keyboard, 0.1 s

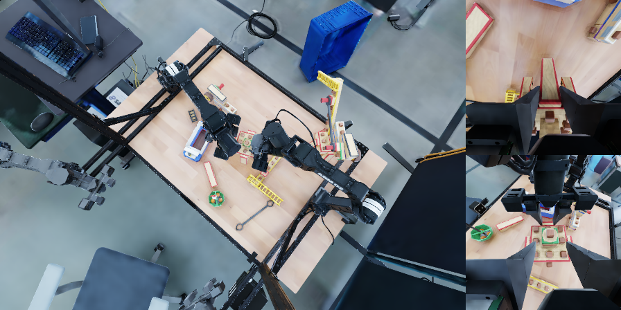R 80 881 263, -58 74 34, 31 -18 93, 49. L 1 958 303, 33 94 8, 30 -18 93, 31. Camera 1109, 0 97 24, 100 0 0

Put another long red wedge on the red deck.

R> d1 r2 s2 L> f2 w1 j1 x31
